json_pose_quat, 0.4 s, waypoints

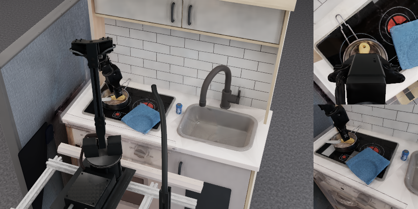R 329 121 47, 20 -14 -97, -60 -80 -1, 32. Camera -728 -428 930, 73 28 -62, 35 -94 0
{"arm": {"position": [0.329, 0.121, 0.047], "rotation": [0.035, 0.942, -0.311, 0.117], "gripper": 0.032}}

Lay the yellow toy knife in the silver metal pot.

{"arm": {"position": [0.338, 0.085, 0.097], "rotation": [0.012, 0.945, -0.319, 0.076], "gripper": 0.033}}
